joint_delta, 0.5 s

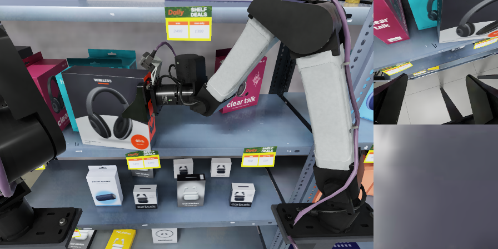R joints 47 116 56 54 -33 -3, 289 133 126, 17 98 -10, 99 -17 -1, 62. L joints 56 39 45 -70 56 59, 170 341 201, 82 -26 -51, -30 -95 0, 86. Camera -256 -4 424, 84 -3 -55, -3 -100 1

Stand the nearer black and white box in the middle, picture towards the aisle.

R483366338556489496459 L431536481567467450501
